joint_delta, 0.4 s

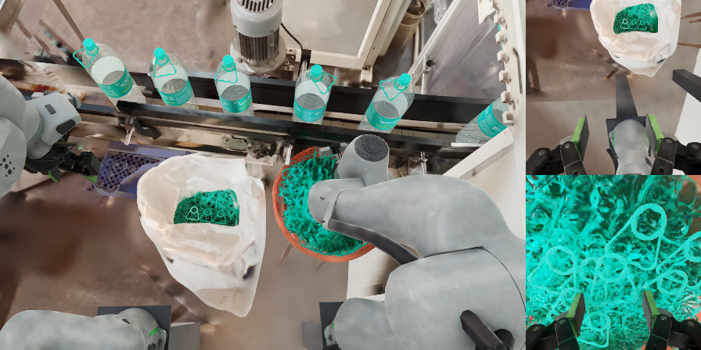R joints -16 -4 22 -163 4 158 -13, 360 -271 64, 0 0 -100, 28 -96 0, 69. L joints -10 -43 12 -144 8 100 1, 327 339 364, 0 0 -100, -5 -100 0, 69. Camera 50 -33 1084, 35 -2 -94, -2 -100 1

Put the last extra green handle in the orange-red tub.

R524265445477572290405499 L500500500500500500500499
